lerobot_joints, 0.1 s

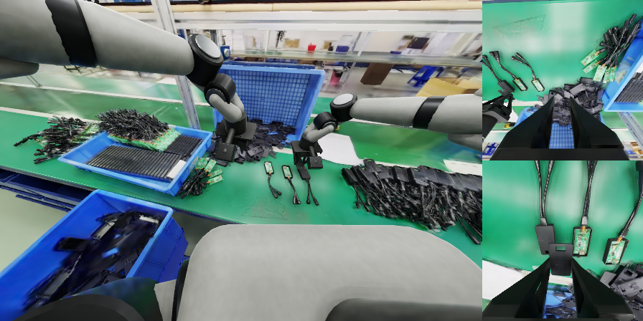R joints -72 51 -73 -90 -37 -54 -58, 461 -188 65, 2 -3 -100, 1 100 -3, 34. L joints -103 49 -88 -107 -25 -49 -51, 395 72 191, 15 -4 -99, 25 97 0, 26. Torso joints 520. Base. Camera 62 61 482, 70 0 -72, 1 -100 0
{"right_j1.pos": -71.9, "right_j2.pos": 50.7, "right_j3.pos": -73.0, "right_j4.pos": -90.0, "right_j5.pos": -37.0, "right_j6.pos": -54.0, "right_j7.pos": -57.9, "right_grip.pos": 37, "left_j1.pos": -103.4, "left_j2.pos": 48.8, "left_j3.pos": -88.4, "left_j4.pos": -107.4, "left_j5.pos": -25.1, "left_j6.pos": -49.4, "left_j7.pos": -51.3, "left_grip.pos": 29, "t1.pos": 520.0, "forward.pos": 0.0, "left.pos": 0.0, "turn_left.pos": 0.0}

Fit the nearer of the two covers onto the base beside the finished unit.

{"right_j1.pos": -71.8, "right_j2.pos": 50.7, "right_j3.pos": -73.0, "right_j4.pos": -90.0, "right_j5.pos": -37.0, "right_j6.pos": -54.0, "right_j7.pos": -57.9, "right_grip.pos": 0, "left_j1.pos": -104.3, "left_j2.pos": 50.4, "left_j3.pos": -88.4, "left_j4.pos": -107.4, "left_j5.pos": -24.8, "left_j6.pos": -50.9, "left_j7.pos": -51.2, "left_grip.pos": 29, "t1.pos": 520.0, "forward.pos": 0.0, "left.pos": 0.0, "turn_left.pos": 0.0}
